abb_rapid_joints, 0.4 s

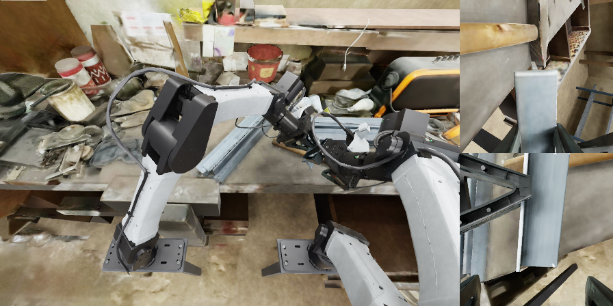R joints -25 50 40 -58 -31 14, 204 -231 138, 52 32 -79, -38 -74 -55, 75. L joints -46 128 104 -35 47 -34, 280 -237 122, -28 -77 -58, -30 -50 81, 25. Camera -62 3 561, 58 1 -81, 1 -100 0
T_ROB_R: MoveAbsJ [-25.4,49.7,40.1,-57.7,-31.3,13.6], vmax, fine, tool0;
T_ROB_R: g_MoveTo 74.6;
T_ROB_L: MoveAbsJ [-45.8,128.2,104.4,-34.6,47.1,-33.9], vmax, fine, tool0;
T_ROB_L: g_MoveTo 25.0;

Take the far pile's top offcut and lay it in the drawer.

T_ROB_R: MoveAbsJ [-17.1,53.0,33.2,-39.2,-25.7,28.5], vmax, fine, tool0;
T_ROB_R: g_MoveTo 57.1;
T_ROB_L: g_MoveTo 0.0;
